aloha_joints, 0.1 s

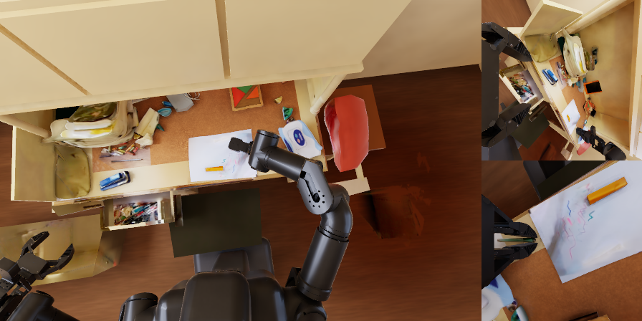R joints 65 -156 -44 -89 -88 53 18, 491 -194 30, 6 -3 -100, 90 -42 6, 12. L joints 25 35 73 -123 4 49 -97, 267 539 224, 69 -41 -59, -51 -86 0, 94. Camera 279 -84 1187, 18 -2 -98, -13 -99 0
[0.441, 0.616, 1.281, -2.145, 0.069, 0.861, -1.694, 1.00, 1.131, -2.727, -0.770, -1.560, -1.543, 0.931, 0.313, 0.13]

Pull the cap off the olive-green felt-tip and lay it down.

[0.441, 0.616, 1.281, -2.145, 0.069, 0.861, -1.694, 1.00, 1.089, -2.731, -0.736, -1.655, -1.405, 0.872, 0.369, 0.00]
